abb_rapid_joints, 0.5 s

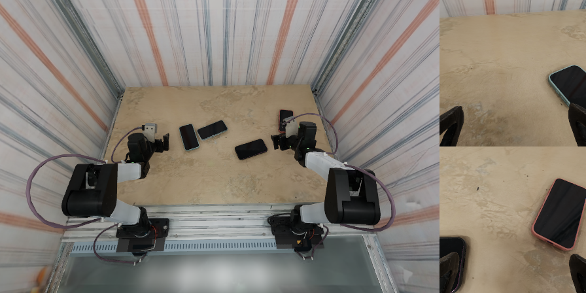R joints -3 81 34 10 -12 -15, 379 -292 91, 78 16 -60, 26 -96 9, 93. L joints -1 87 24 39 7 1, 389 281 86, 90 -12 -42, -12 -99 2, 93. Camera -114 -2 849, 50 0 -87, -1 -100 0
T_ROB_R: MoveAbsJ [-3.3,81.4,33.8,9.7,-11.9,-15.3], vmax, fine, tool0;
T_ROB_R: g_MoveTo 93.2;
T_ROB_L: MoveAbsJ [-0.9,87.3,23.6,39.0,6.5,1.3], vmax, fine, tool0;
T_ROB_L: g_MoveTo 93.2;

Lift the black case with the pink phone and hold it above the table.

T_ROB_R: MoveAbsJ [4.1,87.4,56.0,-32.1,-13.9,-53.1], vmax, fine, tool0;
